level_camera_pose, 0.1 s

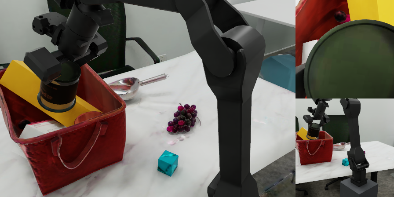R -195 280 548, -49 83 27, 50 2 86, 78. Camera 519, 0 53 85, 100 0 0
R451570387451583527550502586078

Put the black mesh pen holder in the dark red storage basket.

R450577385449582527547501588037
